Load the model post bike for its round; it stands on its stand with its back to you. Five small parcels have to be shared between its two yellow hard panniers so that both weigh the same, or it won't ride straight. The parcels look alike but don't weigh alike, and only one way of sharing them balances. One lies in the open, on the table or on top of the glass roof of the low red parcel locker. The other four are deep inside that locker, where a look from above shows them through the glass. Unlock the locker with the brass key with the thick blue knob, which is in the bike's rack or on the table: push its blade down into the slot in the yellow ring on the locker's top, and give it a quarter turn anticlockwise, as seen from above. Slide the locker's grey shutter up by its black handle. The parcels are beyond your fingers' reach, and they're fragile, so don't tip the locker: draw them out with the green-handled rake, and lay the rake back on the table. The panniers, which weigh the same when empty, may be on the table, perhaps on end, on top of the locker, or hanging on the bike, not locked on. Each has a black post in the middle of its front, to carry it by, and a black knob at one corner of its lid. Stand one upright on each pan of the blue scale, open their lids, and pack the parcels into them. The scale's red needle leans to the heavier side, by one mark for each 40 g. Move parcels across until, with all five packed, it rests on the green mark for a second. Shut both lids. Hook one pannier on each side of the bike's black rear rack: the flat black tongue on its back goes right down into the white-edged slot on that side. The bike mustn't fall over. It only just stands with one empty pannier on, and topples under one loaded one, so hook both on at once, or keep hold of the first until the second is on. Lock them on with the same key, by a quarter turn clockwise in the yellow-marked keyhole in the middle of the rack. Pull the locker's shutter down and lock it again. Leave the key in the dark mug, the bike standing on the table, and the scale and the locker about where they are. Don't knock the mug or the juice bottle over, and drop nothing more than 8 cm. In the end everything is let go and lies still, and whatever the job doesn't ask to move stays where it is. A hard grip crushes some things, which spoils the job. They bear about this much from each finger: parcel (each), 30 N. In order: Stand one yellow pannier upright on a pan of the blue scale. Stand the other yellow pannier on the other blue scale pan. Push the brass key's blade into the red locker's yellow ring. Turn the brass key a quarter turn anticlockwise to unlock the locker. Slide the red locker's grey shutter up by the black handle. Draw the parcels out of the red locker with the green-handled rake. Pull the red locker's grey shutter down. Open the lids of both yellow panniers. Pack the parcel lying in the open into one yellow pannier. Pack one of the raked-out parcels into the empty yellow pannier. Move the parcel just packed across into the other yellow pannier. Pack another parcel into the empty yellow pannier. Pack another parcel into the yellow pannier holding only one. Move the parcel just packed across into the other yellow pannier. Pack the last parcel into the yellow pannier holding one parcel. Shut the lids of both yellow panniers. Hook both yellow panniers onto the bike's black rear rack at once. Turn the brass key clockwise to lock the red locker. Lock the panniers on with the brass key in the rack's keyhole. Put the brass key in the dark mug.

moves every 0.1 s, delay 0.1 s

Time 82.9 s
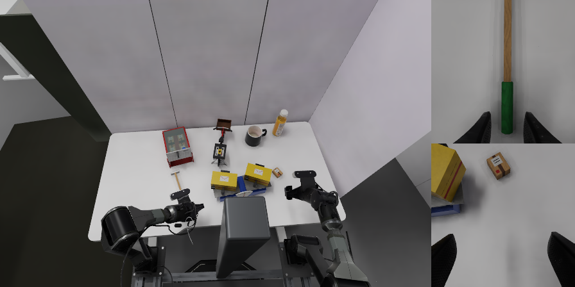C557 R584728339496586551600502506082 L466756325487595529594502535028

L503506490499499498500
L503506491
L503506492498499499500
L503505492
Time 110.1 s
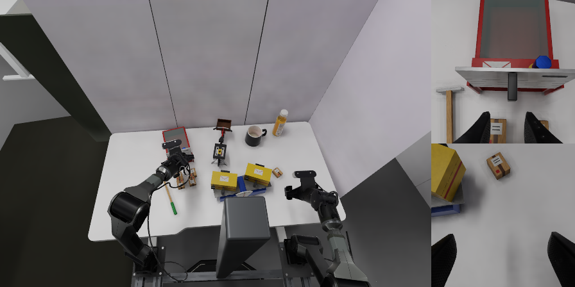C557 R584728339496586551600502506082 L454734382484583553596501528029

L501491510
L501492507
L501494504
L502495503
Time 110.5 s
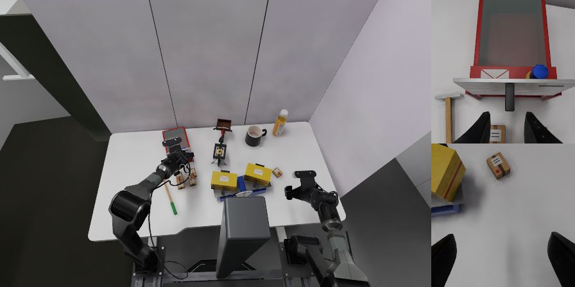C557 R584728339496586551600502506082 L454733383484583554596501527029

L502495502
L501495502
L501495502
L501497501
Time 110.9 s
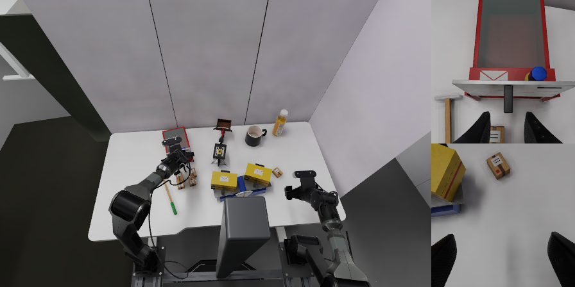C557 R584728339496586551600502506082 L454733384484583554596500527029

L501498501
hold
hold
hold
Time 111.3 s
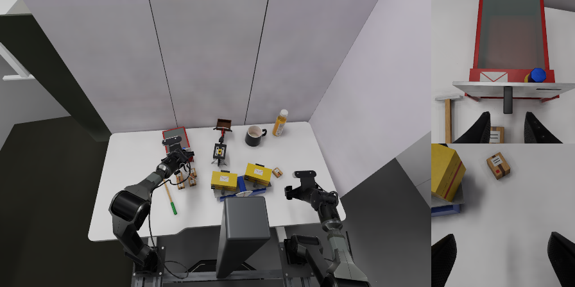C557 R584728339496586551600502506082 L454732384484583554596501527029

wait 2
L499504503
L498509506
L498513510
L499515512502500500500
